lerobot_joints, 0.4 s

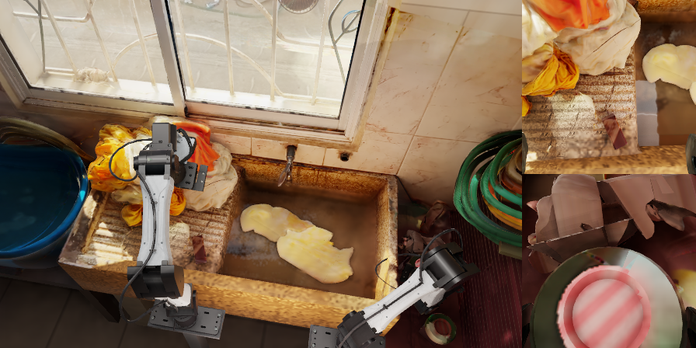R joints -52 142 44 52 -36 -30, 322 -489 58, 81 -9 -58, -13 -99 -2, 97. L joints 12 77 98 -83 6 12, 279 267 486, 48 -1 -88, -3 -100 0, 98. Camera -338 -43 1414, 58 10 -81, 16 -99 0
{"right_j1.pos": -52.5, "right_j2.pos": 141.8, "right_j3.pos": 44.4, "right_j4.pos": 51.7, "right_j5.pos": -36.2, "right_j6.pos": -29.5, "right_grip.pos": 98, "left_j1.pos": 11.7, "left_j2.pos": 77.1, "left_j3.pos": 98.3, "left_j4.pos": -83.1, "left_j5.pos": 6.4, "left_j6.pos": 11.7, "left_grip.pos": 100}

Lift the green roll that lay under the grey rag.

{"right_j1.pos": -52.2, "right_j2.pos": 142.2, "right_j3.pos": 44.8, "right_j4.pos": 52.4, "right_j5.pos": -36.0, "right_j6.pos": -29.1, "right_grip.pos": 99, "left_j1.pos": 11.7, "left_j2.pos": 77.1, "left_j3.pos": 98.3, "left_j4.pos": -83.1, "left_j5.pos": 6.4, "left_j6.pos": 11.7, "left_grip.pos": 100}
